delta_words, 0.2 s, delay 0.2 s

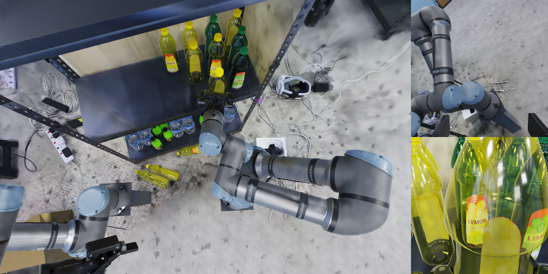R 48 816 430, 11 42 90, 99 0 -13, 68. L -164 539 -149, 77 64 7, -29 45 -84, 87. Camera 1677, 0 97 26, 100 0 0

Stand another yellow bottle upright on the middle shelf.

R right 2 down 1 away 5 tipaway 0 close 39 L tipaway 0 open 1
